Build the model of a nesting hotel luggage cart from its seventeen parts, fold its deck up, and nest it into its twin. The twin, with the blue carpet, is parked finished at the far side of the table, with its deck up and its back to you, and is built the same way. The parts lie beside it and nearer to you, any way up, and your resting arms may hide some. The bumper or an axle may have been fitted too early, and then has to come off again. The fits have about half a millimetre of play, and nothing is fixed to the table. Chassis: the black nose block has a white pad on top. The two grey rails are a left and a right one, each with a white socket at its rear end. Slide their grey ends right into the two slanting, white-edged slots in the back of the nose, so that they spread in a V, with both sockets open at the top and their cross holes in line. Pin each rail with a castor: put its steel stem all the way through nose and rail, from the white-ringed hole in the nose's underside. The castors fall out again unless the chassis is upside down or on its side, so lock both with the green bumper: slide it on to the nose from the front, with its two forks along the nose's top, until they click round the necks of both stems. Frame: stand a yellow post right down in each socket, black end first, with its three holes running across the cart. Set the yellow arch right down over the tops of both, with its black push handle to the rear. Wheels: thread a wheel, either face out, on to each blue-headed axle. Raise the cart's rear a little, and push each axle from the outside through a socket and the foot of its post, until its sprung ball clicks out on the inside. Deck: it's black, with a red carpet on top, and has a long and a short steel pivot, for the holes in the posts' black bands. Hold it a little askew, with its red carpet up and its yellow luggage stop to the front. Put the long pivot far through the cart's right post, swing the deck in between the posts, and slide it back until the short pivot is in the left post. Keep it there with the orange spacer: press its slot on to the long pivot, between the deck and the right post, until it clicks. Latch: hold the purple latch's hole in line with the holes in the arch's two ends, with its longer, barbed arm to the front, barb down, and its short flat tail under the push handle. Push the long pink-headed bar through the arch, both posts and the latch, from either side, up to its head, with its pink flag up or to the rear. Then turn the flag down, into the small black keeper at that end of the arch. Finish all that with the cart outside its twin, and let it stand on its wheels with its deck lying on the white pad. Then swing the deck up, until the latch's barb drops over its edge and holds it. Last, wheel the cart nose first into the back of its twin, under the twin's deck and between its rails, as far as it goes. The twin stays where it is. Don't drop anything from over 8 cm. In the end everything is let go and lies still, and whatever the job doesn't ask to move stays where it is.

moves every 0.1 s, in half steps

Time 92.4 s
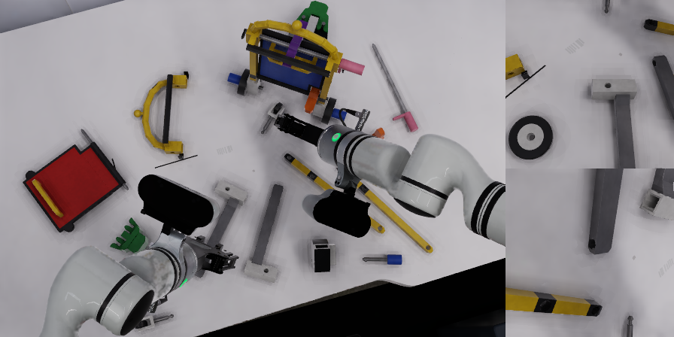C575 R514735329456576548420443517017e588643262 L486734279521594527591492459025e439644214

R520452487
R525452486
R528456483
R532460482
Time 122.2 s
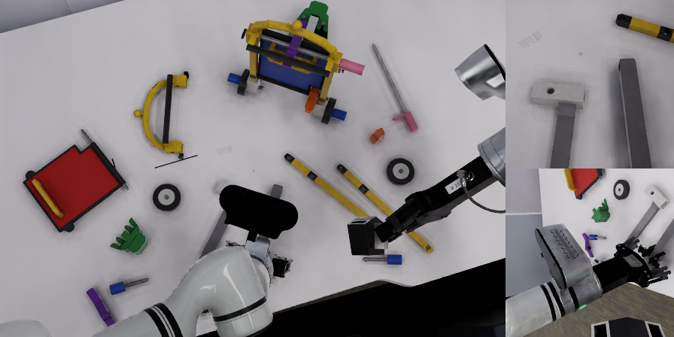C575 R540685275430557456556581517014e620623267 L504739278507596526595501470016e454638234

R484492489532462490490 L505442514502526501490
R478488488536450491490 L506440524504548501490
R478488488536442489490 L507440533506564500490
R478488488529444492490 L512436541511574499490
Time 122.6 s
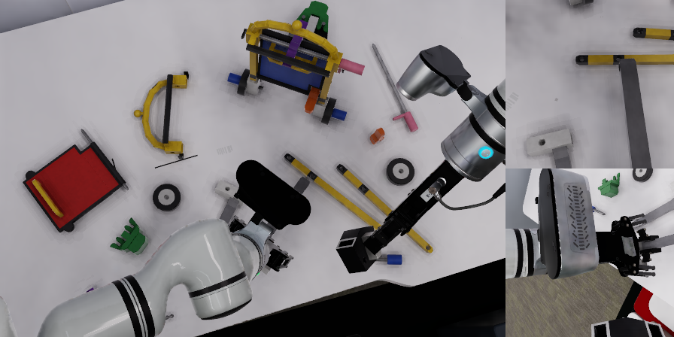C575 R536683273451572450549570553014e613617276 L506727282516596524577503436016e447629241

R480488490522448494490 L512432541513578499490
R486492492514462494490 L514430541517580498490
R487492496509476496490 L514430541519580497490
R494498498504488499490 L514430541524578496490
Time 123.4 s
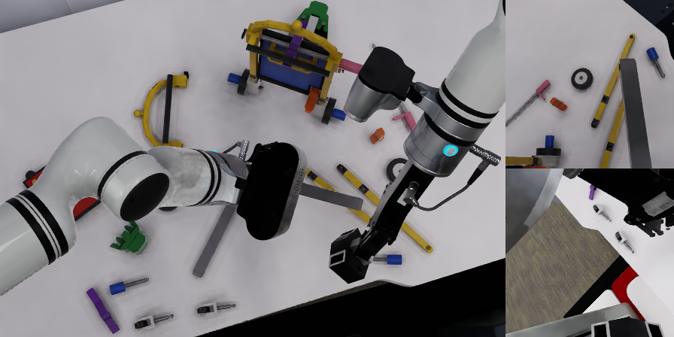C575 R534682271467578447535562570014e603613283 L511700297545587520469536412016e437610247

L514432539535570493490
L513432537537570494490e500514494
L513434537538566492490
L515444527536558491490
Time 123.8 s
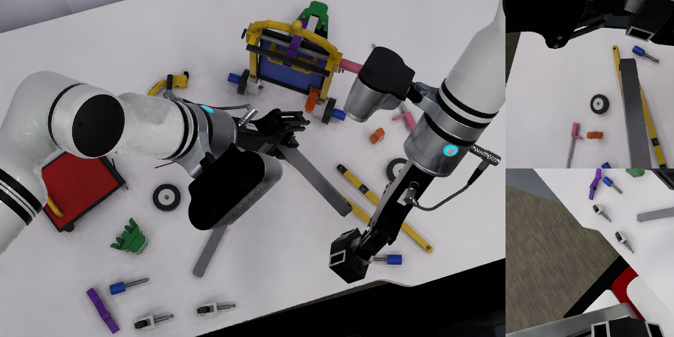C575 R534682271467578447535562570014e603613283 L513687305558580517434558452016e437611247

L514452523531546492490
L519464507522532494490
L520476495516522496490
L520492481509512498490
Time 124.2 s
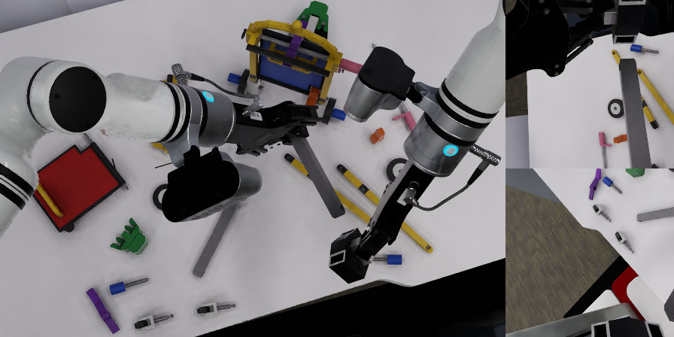C575 R534682271467578447535562570014e603613283 L516681306564575516428565477016e438612247

L517502476
L508504486
hold
hold
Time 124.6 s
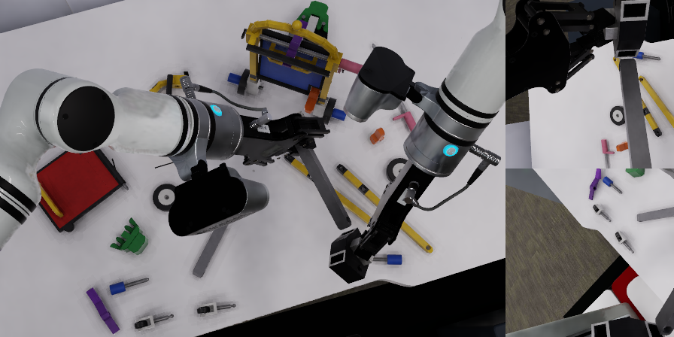C575 R534682271467578447535562570014e603613283 L518682303564575515428566478016e437612246

hold
hold
L501498498
L502500494
L500500494
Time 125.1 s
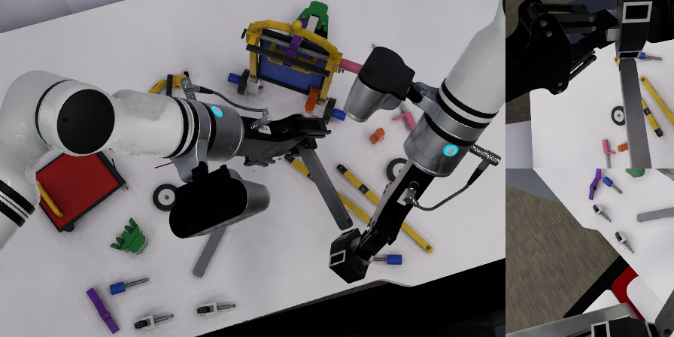C575 R534682271467578447535562570014e603613283 L518682303564575516428566478016e436612246

L498502493501500502490
L499502496
L501502496
L501502496
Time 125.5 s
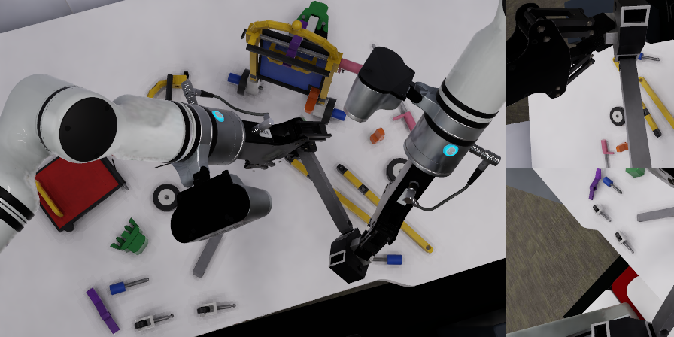C575 R534682271467578447535562570014e603613283 L518682302563576516428565479016e435612245

L502502494
L502502494
L502502494
L502502494
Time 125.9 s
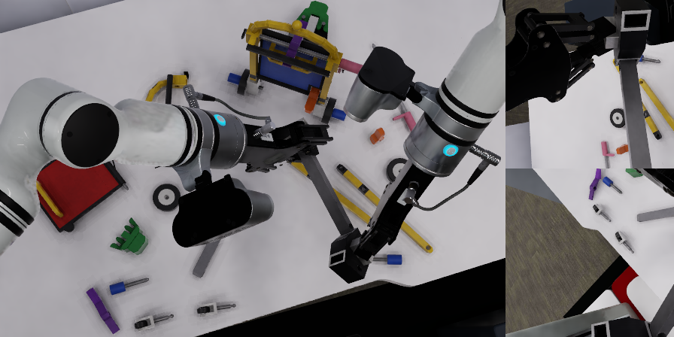C575 R534682271467578447535562570014e603613283 L519682301563576516428565479016e435612245

L502502494
L501502496
L501502496
L502502494
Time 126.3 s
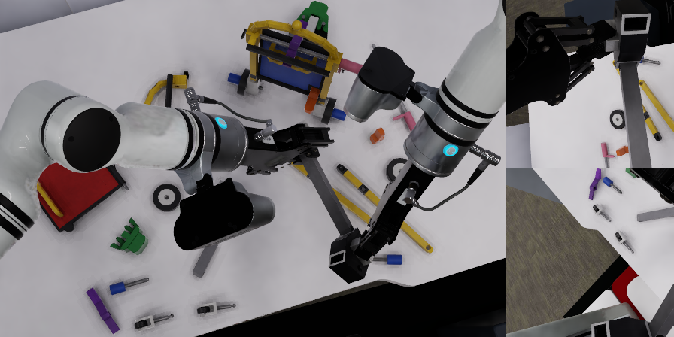C575 R534682271467578447535562570014e603613283 L519682300563576516427565479016e435612245

L501502496
hold
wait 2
L505504491
L509506482
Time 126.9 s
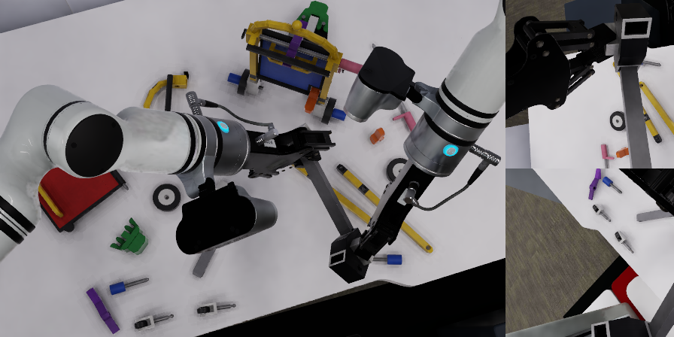C575 R534682271467578447535562570014e603613283 L520683299563576516428565478016e434613244

L513506477
L512506478
L509506484
L505504489
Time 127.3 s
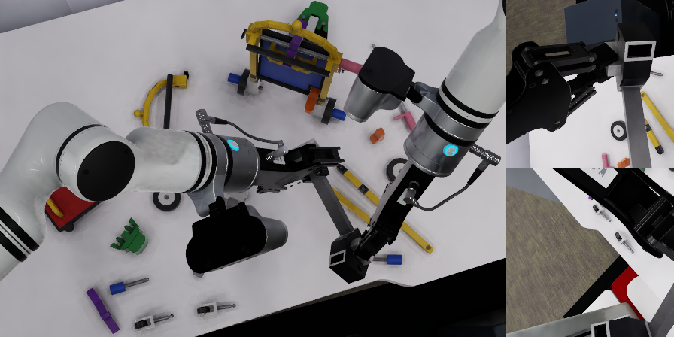C575 R534682271467578447535562570014e603613283 L522684295563576516427565478016e433613243

L502502492
L502502492
L502502494
L504502493
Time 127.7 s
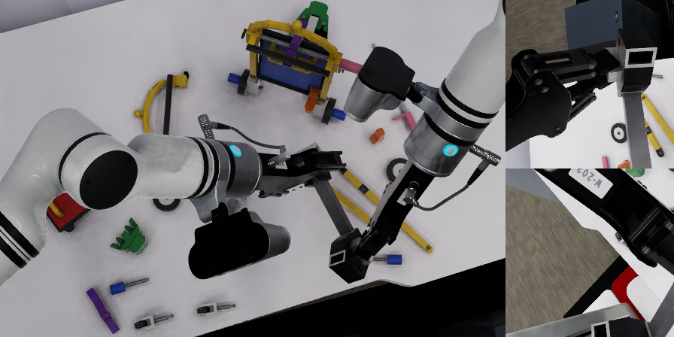C575 R534682271467578447535562570014e603613283 L522684294563576516428565478016e433613243

L501502496
hold
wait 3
L501500498498500499514
L501500498498500499507
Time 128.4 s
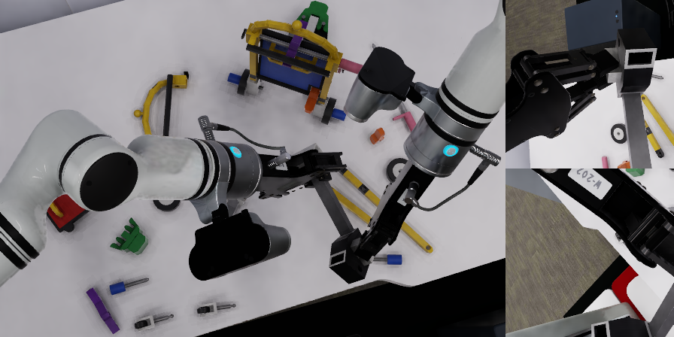C575 R534682271467578447535562570014e603613283 L522684293563576516428565478020e433613243

L501500498500500500505
hold
hold
hold
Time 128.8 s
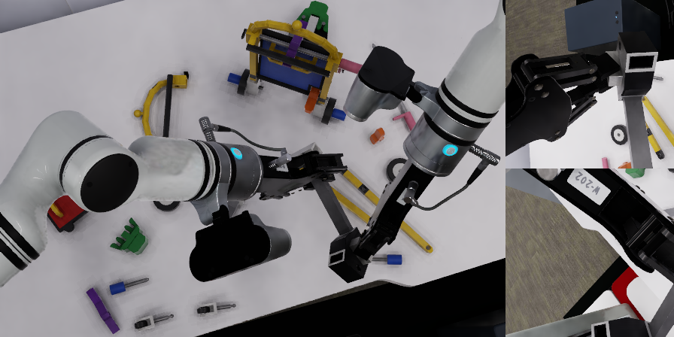C575 R534682271467578447535562570014e603613283 L523684293563576516428565478023e432613243

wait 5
L488486497
L474470495
L462466496503502503508
L454472493504504507508
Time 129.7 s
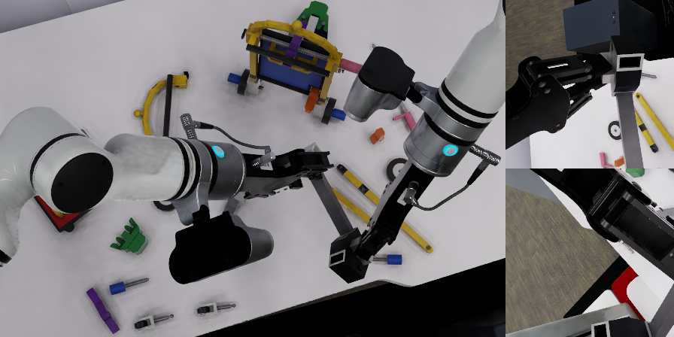C575 R534682271467578447535562570014e603613283 L517679292562576517426564480027e429610242

R499488518507506498490 L453524497511514522506
R499478535514512495490 L455572504518524532500
R499478541512514493490 L455612506521534543500
R503484534507514491490 L454626510522540548500
